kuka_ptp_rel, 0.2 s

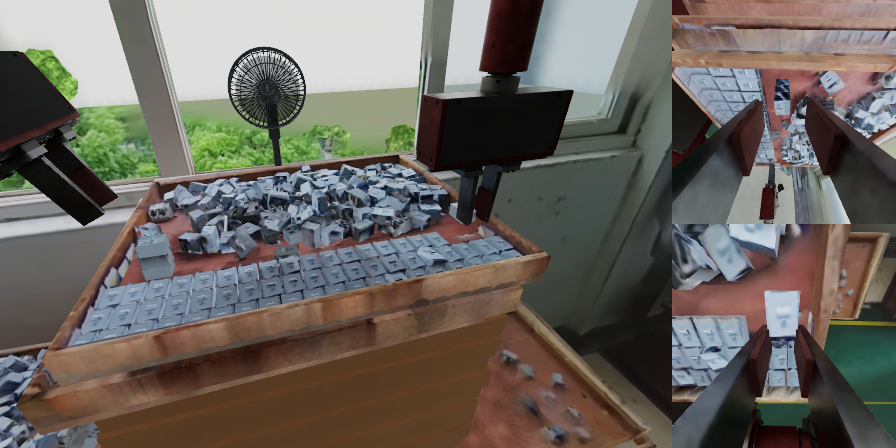R joints 53 73 -15 -84 -40 -99 -119, 410 -265 27, -1 0 -100, 4 -100 0, 19. L joints -49 66 15 -72 34 -90 36, 442 176 84, 1 -41 -91, 100 5 -1, 33. Torso joints 338. Base. Head -14 30. Camera 85 -11 223, 85 -18 -49, -22 -97 -2

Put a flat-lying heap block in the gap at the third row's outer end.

R: PTP_REL {A1 -0.32, A2 -0.13, A3 -0.25, A4 -0.68, A5 -0.27, A6 0.73, A7 0.14}
R: GRIP(0.0)
L: GRIP(32.8)
